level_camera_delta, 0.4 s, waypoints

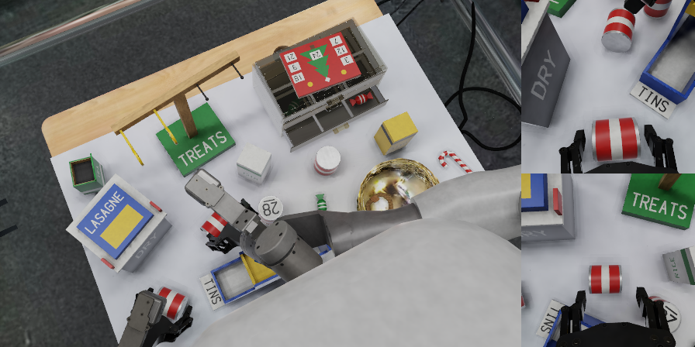R -64 910 162, -40 86 32, 62 -1 79, 62. L -169 974 24, 28 71 65, 92 0 -40, 72. Camera 1012, 0 96 27, 100 0 0

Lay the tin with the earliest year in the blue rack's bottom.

R491503494499502499501 L500500500
